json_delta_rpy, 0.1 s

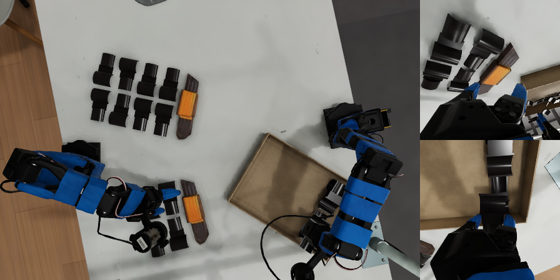R -227 -190 73, -11 6 -99, -68 -73 3, 40. L -117 124 75, -31 -45 -84, 60 -78 20, 51. Camera 1 4 710, 2 0 -100, -14 -99 -1

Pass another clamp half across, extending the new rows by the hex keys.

{"right": {"position": {"x": 11.7, "y": 22.9, "z": 7.0}, "rotation": {"roll": 3.9, "pitch": 5.5, "yaw": -4.3}, "grip": 0.16}, "left": {"position": {"x": 13.5, "y": -14.5, "z": 7.3}, "rotation": {"roll": -6.1, "pitch": 6.5, "yaw": 6.5}, "grip": 0.51}}
